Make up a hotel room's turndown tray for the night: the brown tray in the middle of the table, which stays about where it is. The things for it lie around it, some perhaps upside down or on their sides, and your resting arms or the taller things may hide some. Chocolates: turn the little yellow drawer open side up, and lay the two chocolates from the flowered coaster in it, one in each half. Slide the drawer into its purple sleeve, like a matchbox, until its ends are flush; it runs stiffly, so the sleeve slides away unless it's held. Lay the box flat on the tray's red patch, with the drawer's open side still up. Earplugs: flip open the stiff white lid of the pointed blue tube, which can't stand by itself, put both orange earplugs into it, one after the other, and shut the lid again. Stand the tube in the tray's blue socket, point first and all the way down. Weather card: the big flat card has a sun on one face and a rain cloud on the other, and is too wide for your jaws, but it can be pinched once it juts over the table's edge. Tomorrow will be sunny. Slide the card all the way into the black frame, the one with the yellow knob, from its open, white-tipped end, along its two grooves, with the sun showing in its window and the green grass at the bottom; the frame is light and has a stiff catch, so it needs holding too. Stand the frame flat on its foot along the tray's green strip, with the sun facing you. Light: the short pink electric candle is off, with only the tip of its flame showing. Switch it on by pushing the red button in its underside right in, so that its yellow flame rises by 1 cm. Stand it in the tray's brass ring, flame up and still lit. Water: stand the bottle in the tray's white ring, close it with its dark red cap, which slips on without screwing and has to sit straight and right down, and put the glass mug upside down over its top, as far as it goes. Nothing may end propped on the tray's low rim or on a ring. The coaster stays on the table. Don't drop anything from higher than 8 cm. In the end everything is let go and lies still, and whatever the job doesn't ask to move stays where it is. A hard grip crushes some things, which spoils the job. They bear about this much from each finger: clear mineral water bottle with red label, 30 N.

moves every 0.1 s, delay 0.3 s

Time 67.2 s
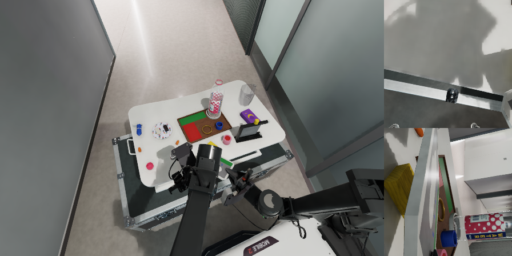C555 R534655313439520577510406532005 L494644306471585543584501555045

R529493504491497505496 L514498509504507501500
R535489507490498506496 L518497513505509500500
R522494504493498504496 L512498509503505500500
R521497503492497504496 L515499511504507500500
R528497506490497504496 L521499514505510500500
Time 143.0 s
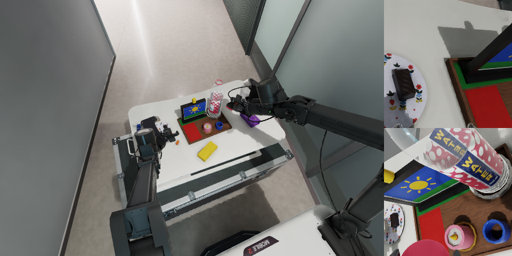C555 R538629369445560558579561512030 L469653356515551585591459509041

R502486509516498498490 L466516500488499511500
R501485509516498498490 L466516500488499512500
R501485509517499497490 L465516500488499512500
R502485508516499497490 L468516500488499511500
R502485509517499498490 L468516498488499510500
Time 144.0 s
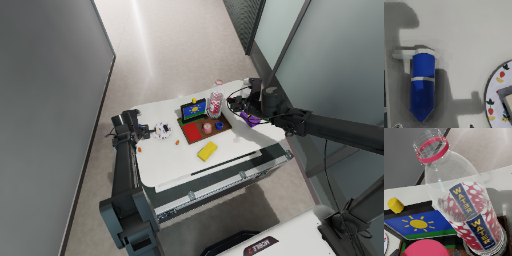C555 R538624375444537574581541542030 L437660360489574566598497519041

R502483510522497497490 L500506498
R501489507515498498490 L500506498
R500490506513499498490 L499506499
R501489506514498498490 L499505499
R502490506515498497490 L500503499
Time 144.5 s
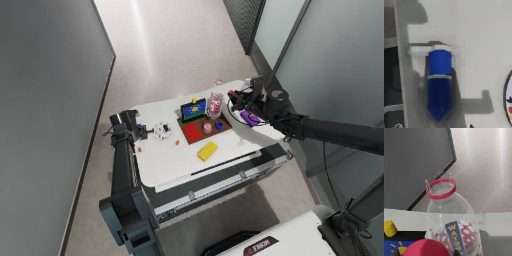C555 R539619378441518579581522555030 L435662359487576564598501519041

R501490506515498497490
R502489506516498498490
R501491504513498498490
R501492503508500499490
R501494502504500500490
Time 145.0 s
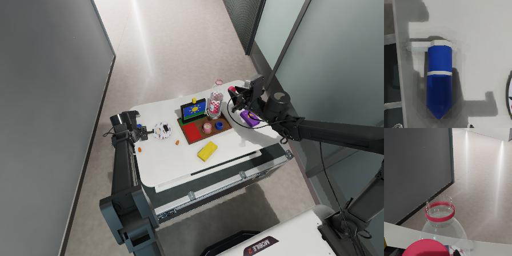C555 R539616381439506579579507561030 L435663359487577562598501519041

R501496501
R501496501
R501496501
R501496501
R501497501
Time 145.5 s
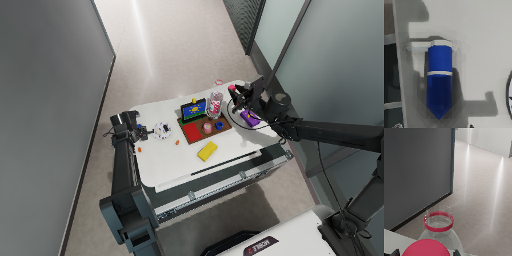C555 R539615381437501578578500563030 L435663359487577562598501519041

R501499501
hold
hold
hold
R495500507 L500508508
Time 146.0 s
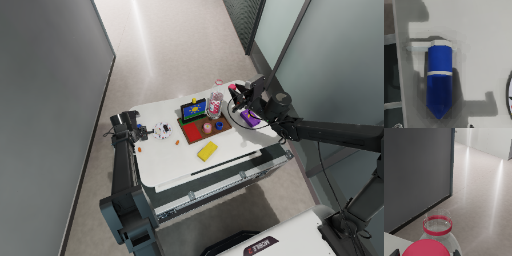C555 R539614382437499578578500563030 L435663359487577562598501519041

R491500513 L500516516501501500500
R489501515499501500490 L499524518
R489502515 L499525518
R489503515 L499516516
R489503515 L500511511
R491503512498500499490 L500506505
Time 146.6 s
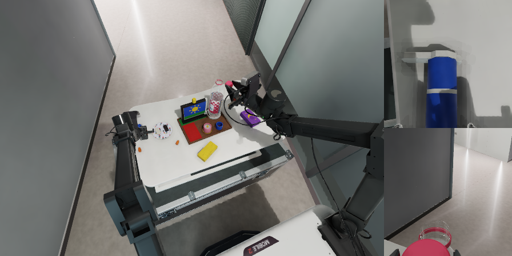C555 R535614386438498578578500562030 L433669364487577563598501519041

R494503509 L501503501
R496503506 L501502500
R496503505
R497503505
R497502504
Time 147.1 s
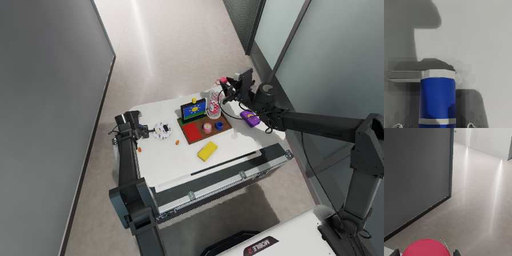C555 R531614392438500578578500562030 L433673368487576563598502518041

R497502504
R497502504
R498502503
R499503501
R499503502
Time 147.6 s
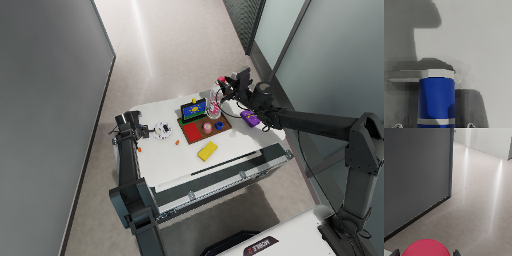C555 R529615394438499578578500562030 L433673368487576563598501518041

R498502503
R497502504
R497501504
R498500503
R498500503
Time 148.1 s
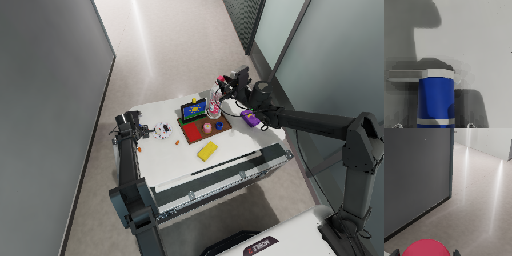C555 R528615395438500578578500562030 L433673368487576563598501518041

R498500503498500499490
R498500503497500498490
R499502502494500496490
R499504502492500494490
R500504501490500493490
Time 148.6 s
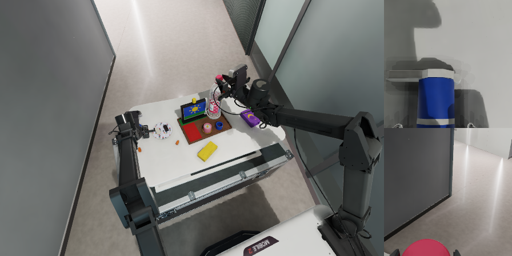C555 R527615397438501578578500562030 L433673368487576563598501518041

R500504500490500492490
R501505499489500492490
R501506498489500492490
R501506498489500492490
R501507499489500492490
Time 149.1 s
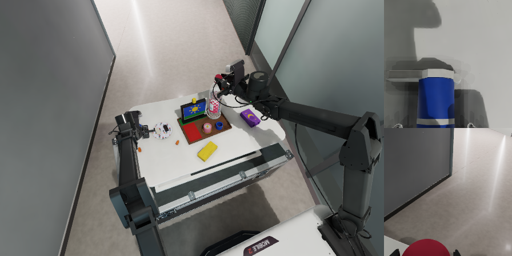C555 R527615398438515577578500562030 L433673368487576563598501518041

R501507499489501492490
R501508499489501491490
R502509498491501493490
R502509497493501494490
R502507496495500497490
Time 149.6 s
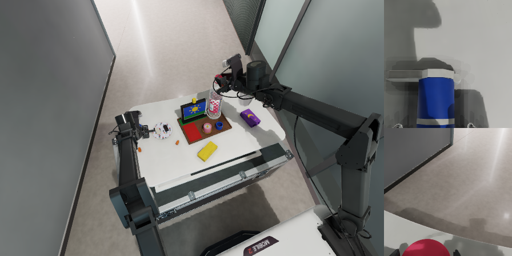C555 R527616398441534574578500562030 L433673368487576563598501518041

R502506496497500498490
R501504497
R501504497
R502504497
R501504497
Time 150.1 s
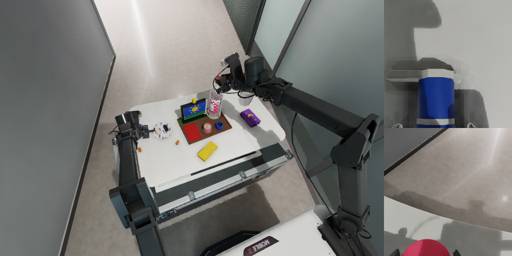C555 R527617398444541572579499562030 L433673368487576563598501518041

R501504497
R501504498
R501503498
R501503499
R501503499
R500502500
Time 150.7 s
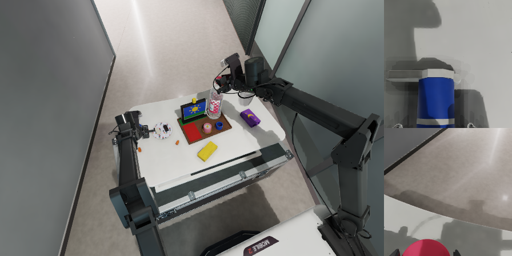C555 R527617397444542571578500562030 L433673368487576563598501518041

R500502500
R500502500
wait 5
R500501500500500500520 L500500500500500500460
R500501500500500500520 L500500500500500500460
R500501500500500500517 L500500500500500500473
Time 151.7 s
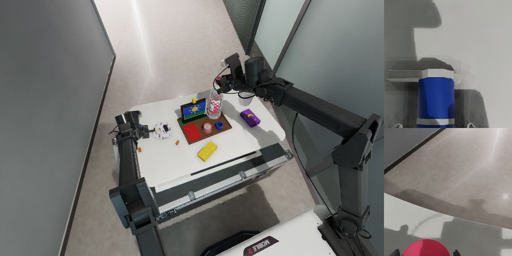C555 R527617397444542571578500562030 L433673368487576563598501518041

R499493502 L500500500500500500478
R499489502503500503500 L500500500500500500478
R499490502503500502500 L500500500500500500478
R500493501
R509488490 L502486499500500499490
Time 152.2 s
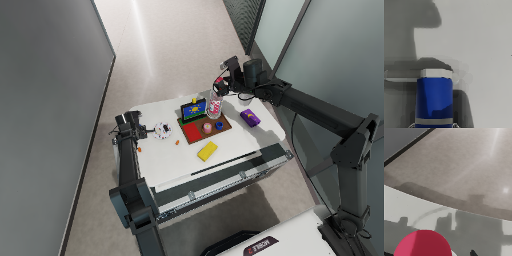C555 R528620397445545570578500562049 L433673368487576563598501518022

R517481479 L504473498
R512482485 L503477499500500499490
R508490483497499506460 L516479494501502493490
R509504475491498508460 L528483489500504487490
R508504476491498508465 L528484490501504487490
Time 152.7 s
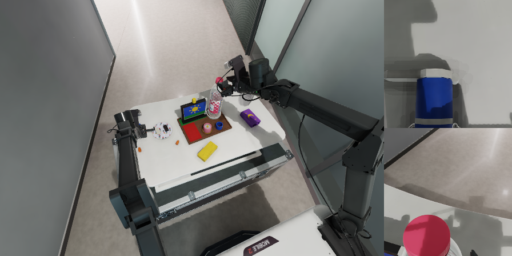C555 R531615393444543571578500562049 L434670367488577562598501519022

R504501480492498510484 L530485490501504486490
R501507480490498512500 L534486488501504484490
R500509484491498510500 L529487490501503487490
R500507484491497511500 L531486491501504486490
R501507481490497512500 L534486489501504485490
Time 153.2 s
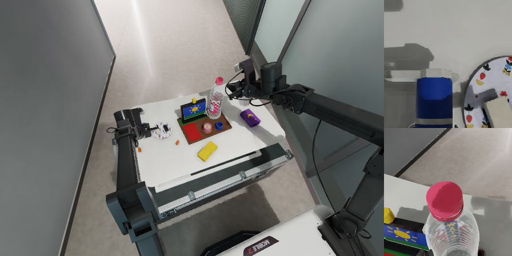C555 R535616383438544565577516562000 L445664363504579562597483515022

R500506483491498510500 L529488489501504486490
R500507483490498511500 L530486490501504486490
R501509480489497512500 L534485488501504484490
R500507483491497510500 L529486490501503486490
R500506484491498510500 L531485491502504486490
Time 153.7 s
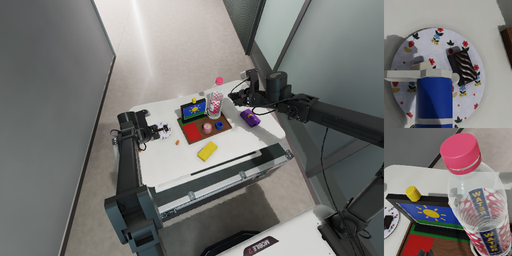C555 R536621375430543557572537559000 L458661357524576560592462511022

R500508481490498512500 L533485489502504485490
R500507483491498510500 L529486490501504486490
R500507483490497511500 L531484490502504486490
R501508481489497512500 L534484487501504484490
R501507483491497510500 L530485490502504486490
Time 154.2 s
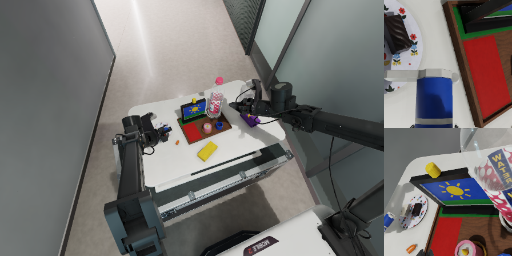C555 R537626367422539549563557553000 L472657352543569558582443508022

R501506483491497510500 L531485490502504485490
R501507480490497512500 L533485488502504484490
R500507483491498510500 L529485489502504486490
R500507483491498510500 L531483490502505485490
R500507479490497512500 L533483488501505483490
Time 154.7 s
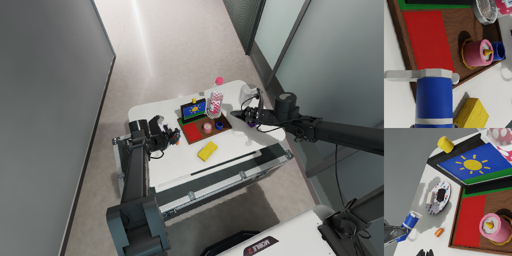C555 R538630359415533542551574544000 L485653347559558556567426506022

R500506481491497510500 L529485489501504486490
R500506481491497511500 L530484488502504485490
R500507480490497512500 L532483487502504484490
R500507482491497510500 L528484489502505486490
R500507482490497510500 L529483488502505485490
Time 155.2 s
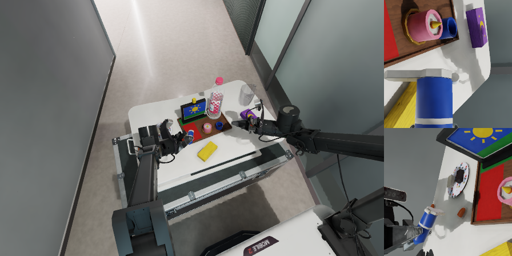C555 R539634351410525536537587532000 L499649341573544553550413503022

R501510480489497511500 L532483486502504483490
R500510482490497509500 L528484488502504486490
R500508484491497509500 L527482489502505487490
R501507484492497509500 L524483489502504487490
R501509484492497508500 L522485489502503488490
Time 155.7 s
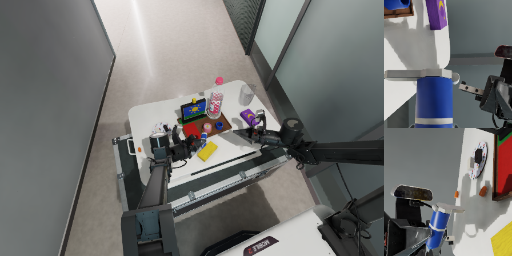C555 R540638342406515531521596519000 L513645336583526549529404502022

R500506487494498507500 L519487491502503491490
R501505489495498506500 L514490493501503492490
R501505491495499505500 L511492494501502493490
R501505492496499504500 L510495494501502494490
R500505493497499503500 L509496494501502496490
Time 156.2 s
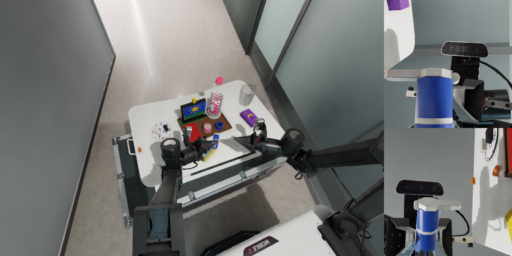C555 R540641337404506527508599508000 L523640332588511546512401500022

R500505494497499502500 L508497495501501496490
R501505494497499502500 L508497495500501496490
R501506494496499502500 L508497496500501497490
R501506495497500502500 L506497497501501497490
R500504496 L503499498
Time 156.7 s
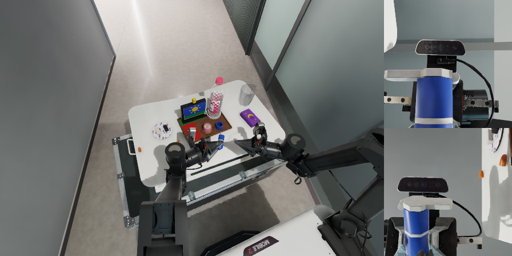C555 R540642334403501526502600503000 L528638330590503544504400500022

R500503498
R500503499
R500504499
R500504499
R500503499
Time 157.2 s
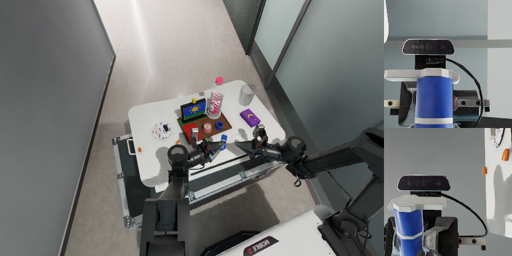C555 R541642332403499526499600500000 L530637330590500543500400500022

R500502499
hold
hold
hold
hold
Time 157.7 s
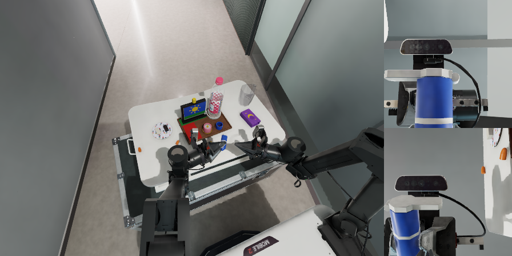C555 R541643332403500526500600500000 L530637329590500543500400499022

R490500503
R479499506501499500500
R478499506
R483501505
R487502504
R489502504
R490501503
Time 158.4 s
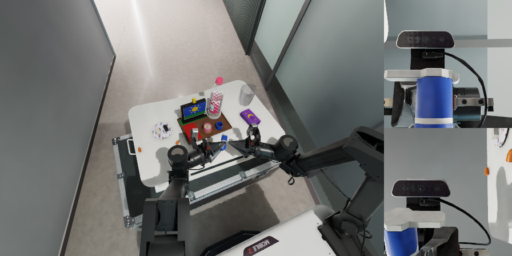C555 R534642334403499525499600501000 L530637329590500543500400499022

R490501503
R494501502
R498501501
R501501506
R502502511
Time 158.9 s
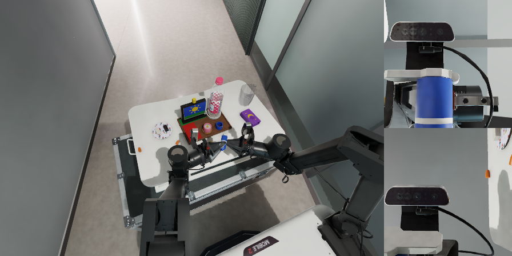C555 R529643335403499525499600501000 L530637329590500543500400499022

R503501513
R504501514
R505498517
R505497518
R505495517
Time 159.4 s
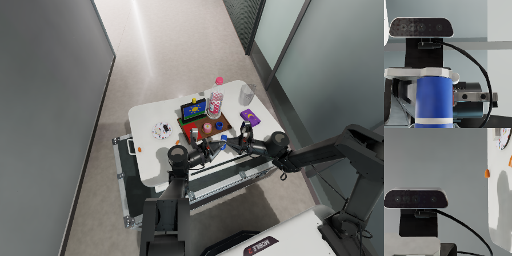C555 R529643337403499523499600501000 L529637330590500545500400499022

R505493516
R504490514
R503486513
R503483511
R503483509
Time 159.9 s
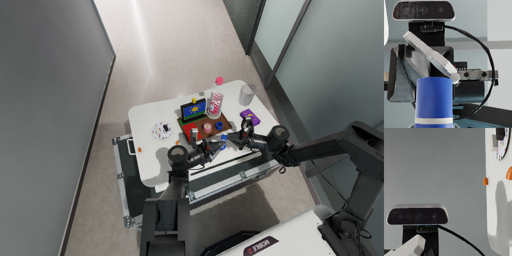C555 R530642343403501523500600500000 L529637330590500544500400499022

R502482507
R501481505
R500480502 L499501502
R500480500 L499501502
R499480498 L499501502
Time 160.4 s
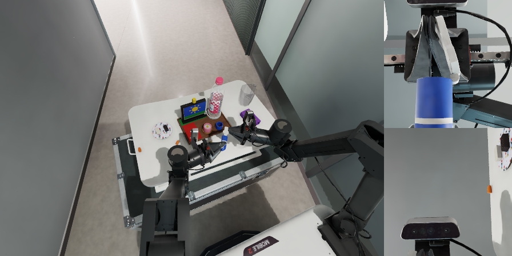C555 R532637347403501525501600499000 L530637329590500543500400499022

R498479496 L499501502
R497479494 L499501502
R497479492502499502500 L499501502
R498484494
R498489496
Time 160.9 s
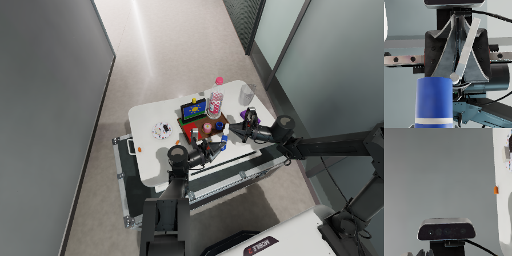C555 R532632347404502526502600498000 L530637329590500543500400499022

R509496496
R520500495501498501500
R519504490502491501536
R512508487501487501536 L500497500
R505506489501489500525 L500497500
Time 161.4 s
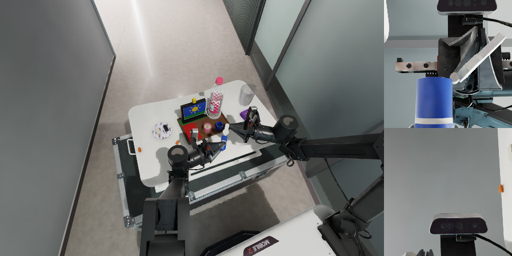C555 R533630345403501526501600499000 L530638329590500543500400500022

R501507489500489500507 L500497500
R500507489501488500500 L500497500
R499507488500488500500
R499503491501491500500
R500502493501492500500
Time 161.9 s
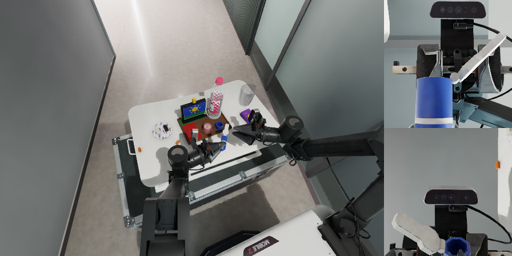C555 R538633340401500511500600500035 L530638329590500543500400500022

R500503494501492500500
R500504494501492500500
R500504493501492500500
R500503494501493500500
R500501496500496500500
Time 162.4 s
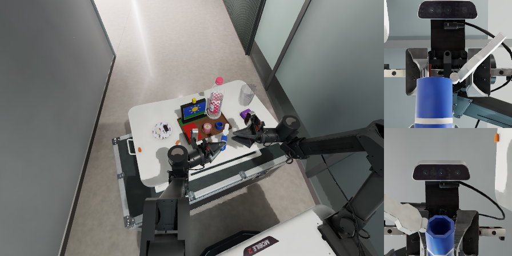C555 R537636337400500497500600500035 L530637329590500543500400500022

hold
hold
hold
R492499499500499502500
R485499498
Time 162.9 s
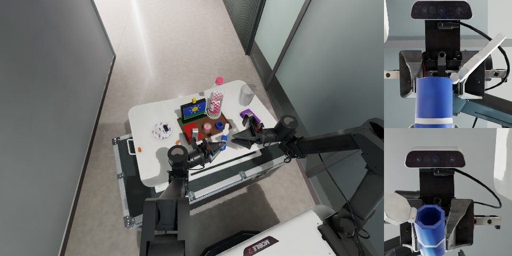C555 R537637335400500491500600500035 L530637329590500543500400500022

R484499498500499502500
R487499500
R490499501
R490499500
R494500500
R494501501
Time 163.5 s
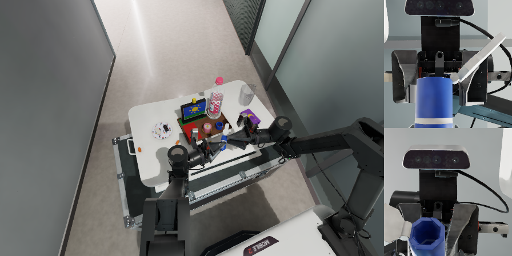C555 R531637334401498488498600501035 L530637329590500543500400499022

R493501501
R492501500
R492501500
R495501501
R498501501
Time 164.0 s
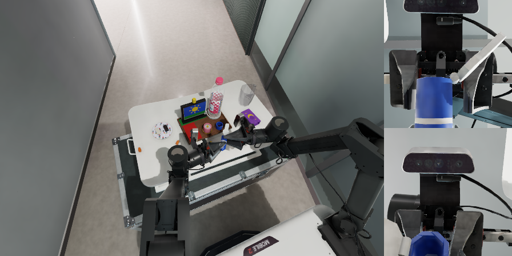C555 R528637333401498488498600501035 L530637329590500543500400499022

R499501501
R499501501
hold
hold
hold
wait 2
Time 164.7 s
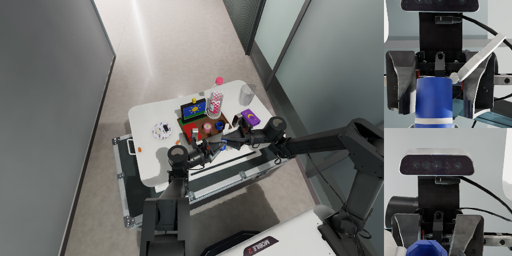C555 R527637333401498489498600500035 L530637329590500543500400499022

R500500500500500500464
R500500500500500500464
R500500500500500500479
R500500500500500500479
R500500500500500500479
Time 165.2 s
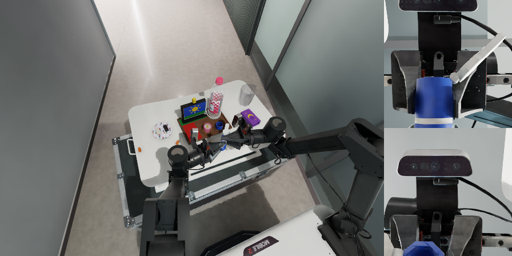C555 R527637333401498489498600500022 L530637329590500543500400499022

L500501500500500500514
L500501500500500500512
L500501500500500500510
hold
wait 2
L493501497
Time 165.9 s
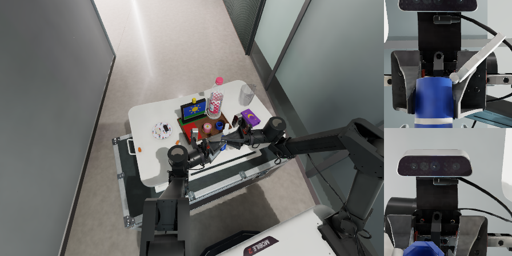C555 R527637333401498489498600500022 L530637329590500543500400499033

L486501494
L484501491
L483498491
L480501490501500503500
L476503491502500506500
L476509497505499512500
L479515502507499516500
